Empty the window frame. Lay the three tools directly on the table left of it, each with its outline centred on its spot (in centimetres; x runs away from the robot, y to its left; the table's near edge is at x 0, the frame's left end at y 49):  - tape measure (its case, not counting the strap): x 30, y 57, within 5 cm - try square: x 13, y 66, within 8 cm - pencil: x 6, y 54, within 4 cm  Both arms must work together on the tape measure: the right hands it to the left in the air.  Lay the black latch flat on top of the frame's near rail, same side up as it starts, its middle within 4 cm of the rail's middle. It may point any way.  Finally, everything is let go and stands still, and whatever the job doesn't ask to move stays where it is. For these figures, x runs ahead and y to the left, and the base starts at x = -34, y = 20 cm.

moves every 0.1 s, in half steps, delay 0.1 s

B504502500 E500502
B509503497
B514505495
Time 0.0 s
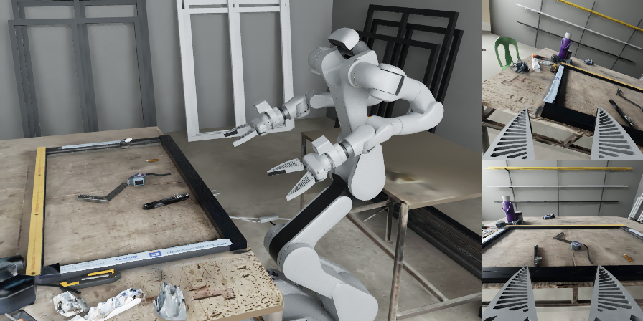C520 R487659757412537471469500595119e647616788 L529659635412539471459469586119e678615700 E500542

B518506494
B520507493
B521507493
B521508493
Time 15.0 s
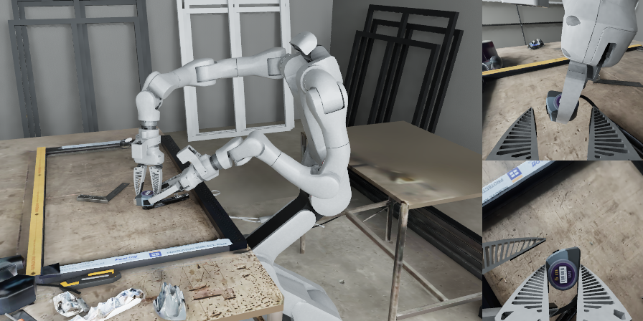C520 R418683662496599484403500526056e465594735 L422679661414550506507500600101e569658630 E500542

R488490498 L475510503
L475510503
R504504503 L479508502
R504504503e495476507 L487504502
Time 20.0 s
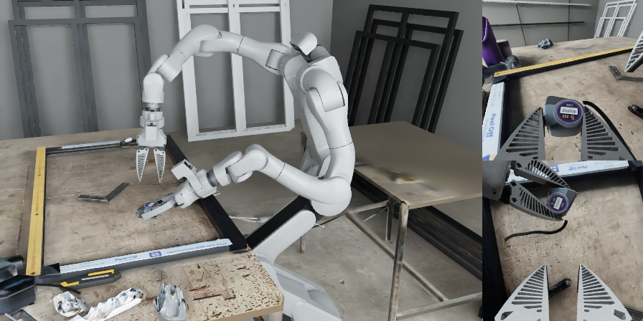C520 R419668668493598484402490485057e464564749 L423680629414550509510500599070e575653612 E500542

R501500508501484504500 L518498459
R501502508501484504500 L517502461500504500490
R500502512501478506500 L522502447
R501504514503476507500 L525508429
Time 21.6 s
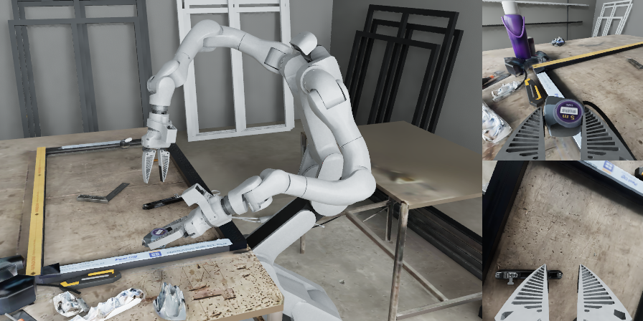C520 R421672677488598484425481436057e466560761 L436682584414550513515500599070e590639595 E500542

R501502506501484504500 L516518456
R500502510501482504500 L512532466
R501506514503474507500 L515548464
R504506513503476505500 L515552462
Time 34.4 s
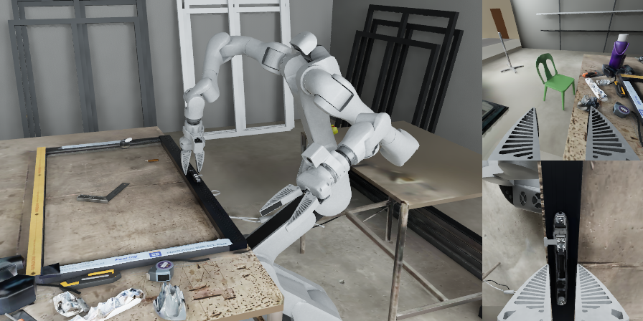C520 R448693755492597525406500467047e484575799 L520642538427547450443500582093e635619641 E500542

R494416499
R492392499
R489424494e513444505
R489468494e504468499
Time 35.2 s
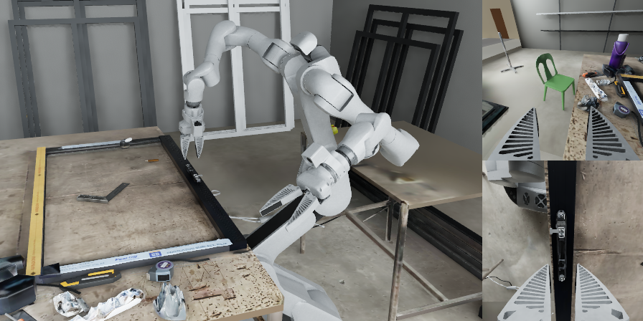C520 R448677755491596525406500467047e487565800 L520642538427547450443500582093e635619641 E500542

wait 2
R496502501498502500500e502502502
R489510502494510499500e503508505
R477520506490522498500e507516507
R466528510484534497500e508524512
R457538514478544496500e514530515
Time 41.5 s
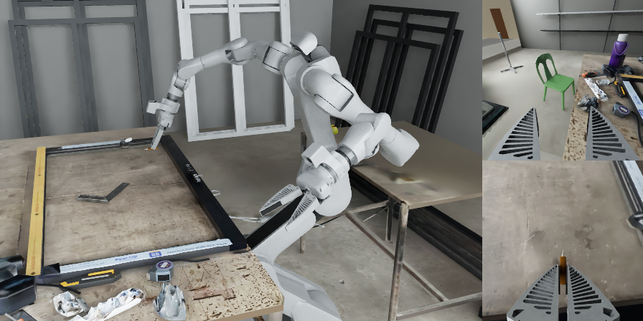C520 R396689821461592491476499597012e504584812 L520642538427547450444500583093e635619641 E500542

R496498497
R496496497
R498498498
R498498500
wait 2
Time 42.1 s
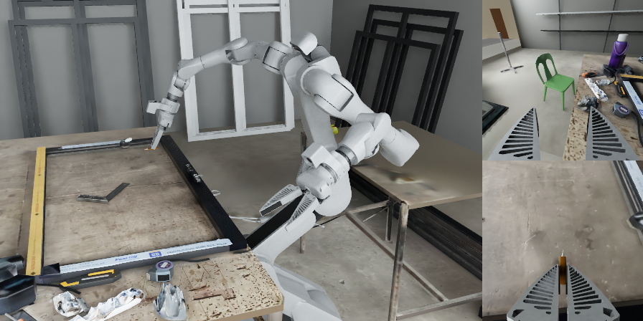C520 R395689820461592491476499597012e504584812 L520642538427547450444500583093e635619641 E500542

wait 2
R493498493500498500490e496500499
R479492472502492500490e483496493
R464488441508482499490e464490483
R447482401513474498490e444486471
R436482358513466496490e427484456
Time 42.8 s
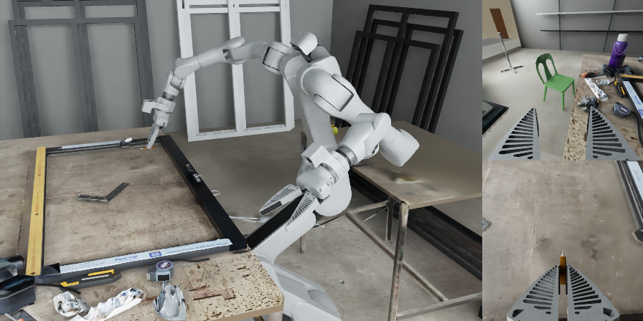C520 R389685813461592491469496595012e499582809 L520642538427547450444500583093e635619641 E500542

R440492318515460495490e415488440
R447502277515452495490e408494424
R468516238515446495490e409502408
R499528203513444494490e412510391
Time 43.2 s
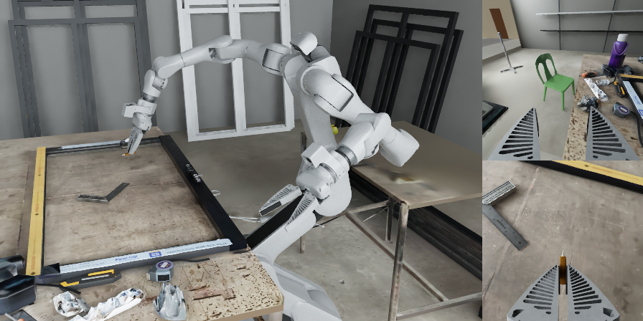C520 R377681782464593490448489585012e485580799 L520642538427547450444500583093e634619641 E500542

R535538175509440494490e419520376
R539532298505462495490e453518420
R564536292505462495490e461524412
R601536232503452494490e461534381
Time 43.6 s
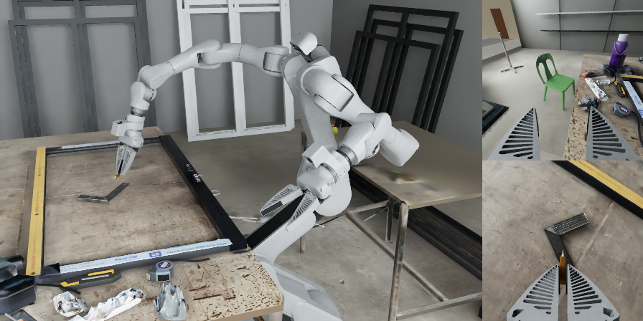C520 R379685724471594483420486559012e469583777 L520642538427547450443500582093e635619641 E500542

R590532287499462492490e472528407
R615534301499462492490e484532408
R655524256497454493490e489540382
R630522313497464493490e496530414
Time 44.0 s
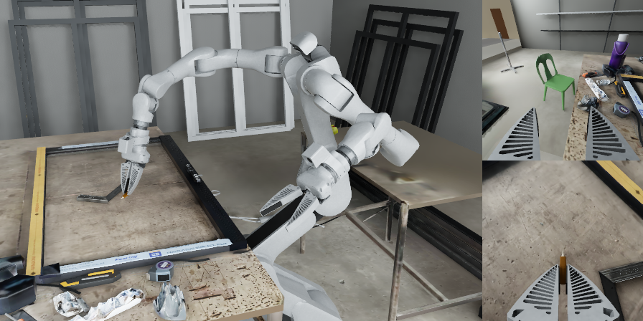C520 R398688678480595475407489535012e465588758 L520642538427547450444500583093e635619641 E500542

R644520335495466493490e505532416
R676504307493462493490e512536401
R643506356493470493490e512526425
R640502379495474493490e517526432
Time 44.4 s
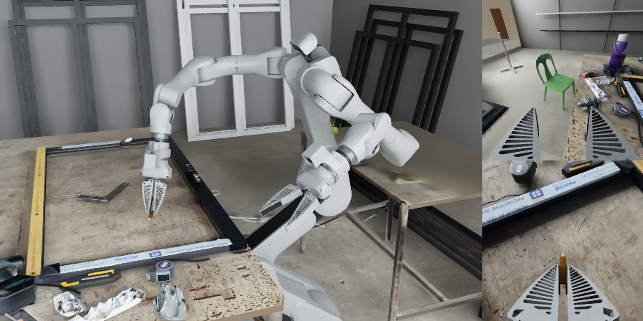C520 R427689641491594467401494512012e465594739 L520642538427547450443500582093e635619641 E500542

R656488370491472494490e524528427
R678482364489470492490e529528422
R637488409493478495490e525522444
R585494449497486495490e517512464
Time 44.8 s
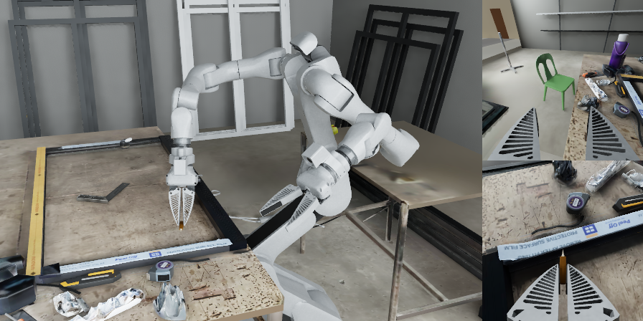C520 R455686618500592461400498495012e469598727 L520642538427547450444500583093e635619641 E500542

R540500481498492498490e507506483
R511502496
R504502499
hold
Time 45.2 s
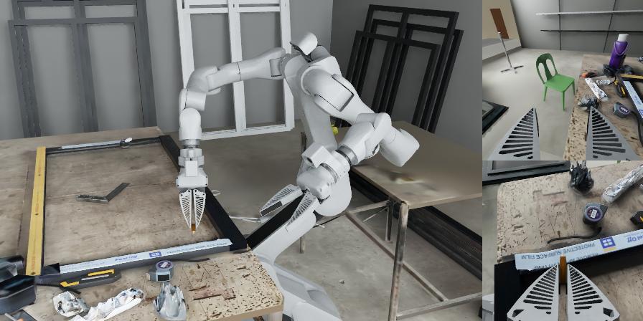C520 R462685613503591460401499490012e471600723 L520642538427547450444500583093e635619641 E500542

hold
R520500491500496500490
R540500483500492500490
R560496474500488500490
R568494472502486500490e507478471
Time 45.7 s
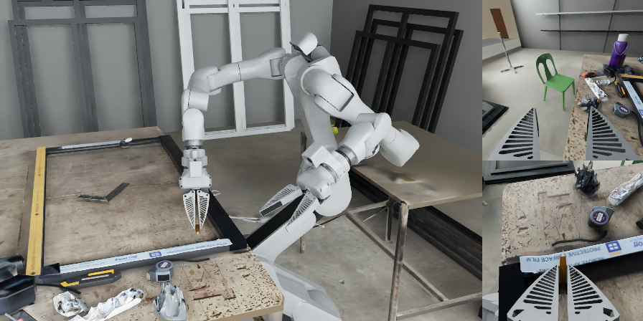C520 R465685612504591460401499488012e471600722 L520642538427547450444500583093e635619641 E500542

R566494472502486500490e505474470
R557490466500486502490
R563496467498486500490
R564500471500486500490
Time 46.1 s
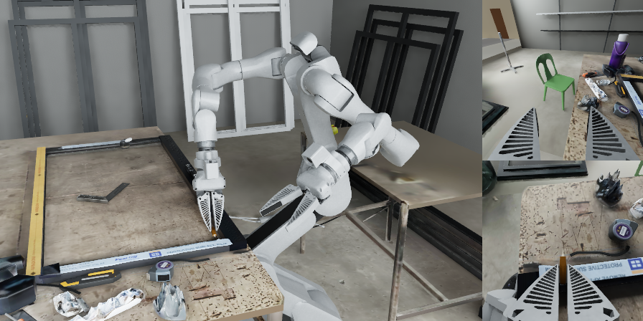C520 R478684606508592461402500478012e473597716 L520642538427547450444500583093e635619641 E500542

R560514472500486500490
R562528473500486500490
R558532472500488500490e522504471
R549546478500494500490e523514476
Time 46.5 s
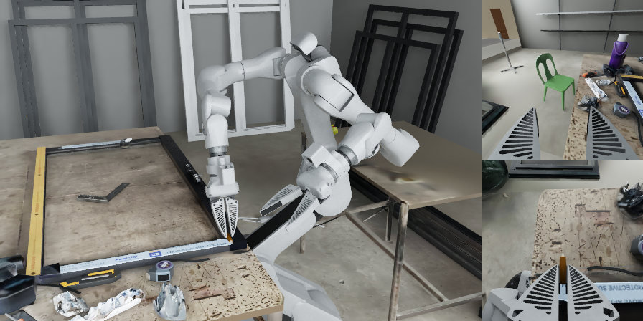C520 R492688600512592462405500468012e477598710 L520642538427547450444500583093e635619641 E500542

R538554481
R524538490
R511532496
R498538498
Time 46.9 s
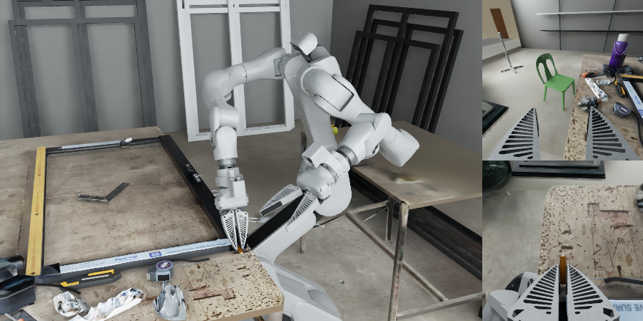C520 R498696597513592462406500467012e481601706 L520642538427547450444500583093e635619641 E500542

R502538500
R504530499
R502516500500500500519
R502506500500500500519
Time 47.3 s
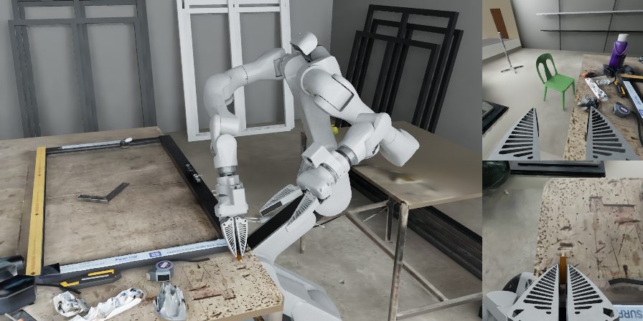C520 R498702597513592462406500467012e482604706 L520642538427547450444500583093e635619641 E500542

R500502500500500500517e504510501
Re504510501
R503504505
hold
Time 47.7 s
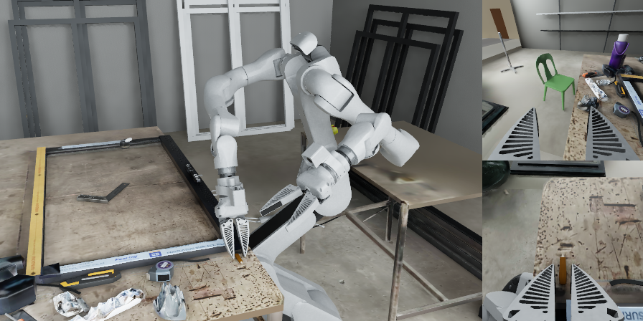C520 R498702597513592462406500467029e483605706 L520642538427547450444500583093e635619641 E500542

hold
R500476500
R500452500
R496416499500500500540
R492394501500500502540
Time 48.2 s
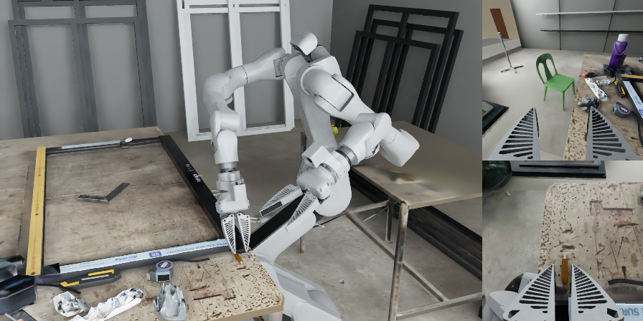C520 R499696597514591462406501467037e482603706 L520642538427547450444500583093e635619641 E500542

R490430500500500502523
R490478500
R496498501
R496498499
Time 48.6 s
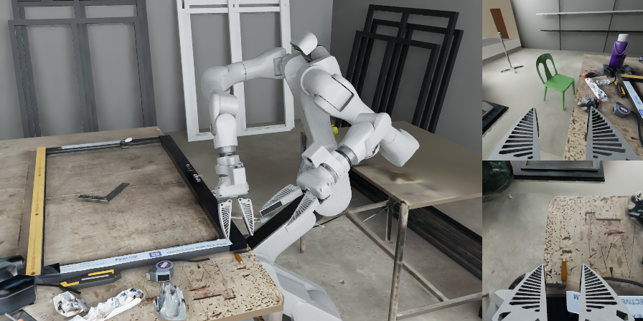C520 R499685597514591462406500467067e480597706 L520642538427547450444500583093e635619641 E500542

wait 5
R496500497e498500502
R491504492496502499500e495500507
R483506485492506499500e489500514
R471508478488512498500e484500521
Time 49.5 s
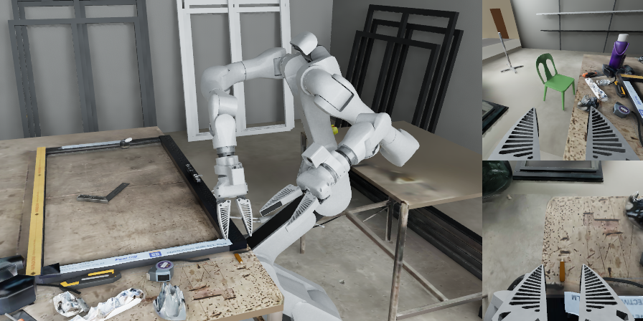C520 R497686596513591461405500468067e479597707 L520642538427547450444500583093e635619641 E500542

R458508474484518497500e481498527
R440508471482524497500e477498534
R418504469480530496500e477496538
R393500472478538496500e474496544
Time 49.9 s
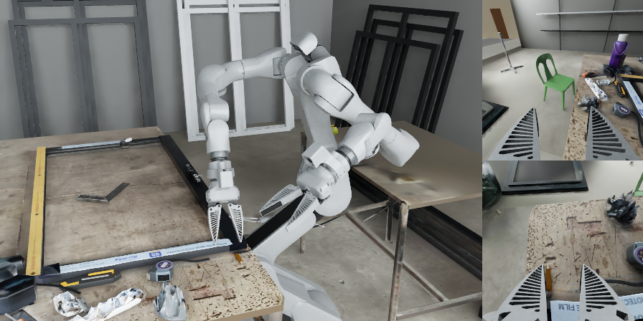C520 R488688591509586450402499481067e475597712 L520642538427547450444500583093e635619641 E500542

R359498480476548496500e473494550
R330496497476558498500e472492554
R297494520477566502500e473492556
R275492552479572502500e477490559
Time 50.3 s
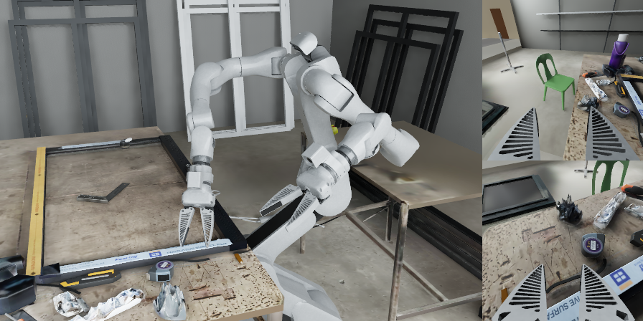C520 R460688589491577437401501517067e470596722 L520642538427547450444500583093e635619641 E500542

R258494590483578503500e479490561
R244494630487582506500e481488561
R247496671488586508500e483486560
R258494712492588511500e486486563
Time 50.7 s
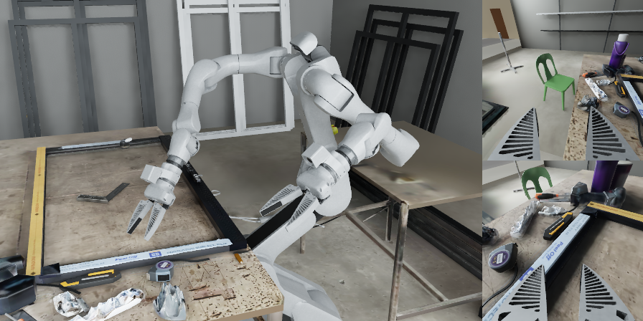C520 R412689609455570445425503566067e466594733 L520642538427547450444500583093e635619641 E500542

R285492739494588509500e489486559
R322494758499584508500e492488555
R358492763501578508500e495488552
R395492751501572508500e498488546
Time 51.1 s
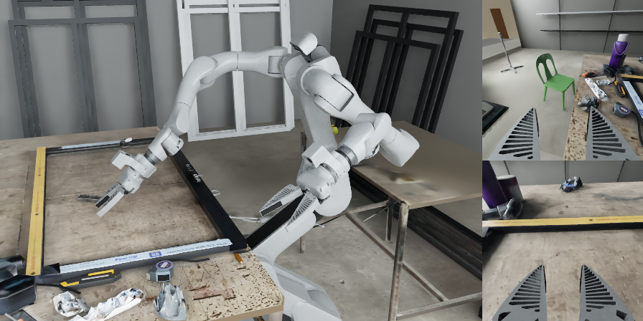C520 R372689657427566480475502597067e464591744 L520642538427547450444500583093e635619641 E500542

R430492725502562509500e499490538
R457492687503550507500e500492531
R478496640501538504500e500494524
R491496584500522502500e499496514
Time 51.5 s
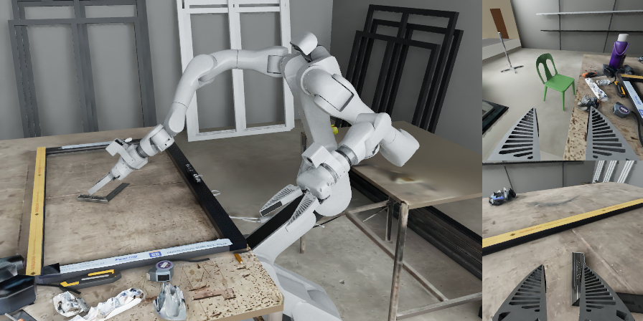C520 R359687699423562512515500599067e464590751 L520642538427547450444500583093e635619641 E500542

R498500534500508500500e501498508
R500502512
R501502506
R501502506
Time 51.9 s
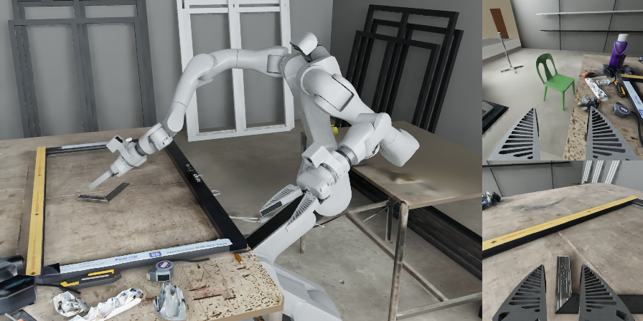C520 R358687706423562516521500598067e464589753 L520642538427547450444500583093e635619641 E500542

R501502506
R501502504
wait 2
R500522500
R498542500
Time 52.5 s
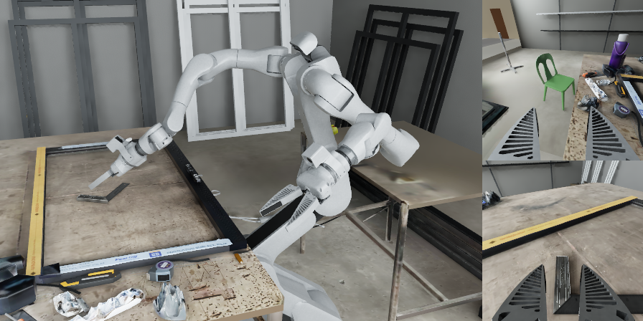C520 R358687706423562517521500598067e464589753 L520642538427547450444500583093e635619641 E500542

R501558496
R503562496
R505550497e505526474
R505538497e504514476
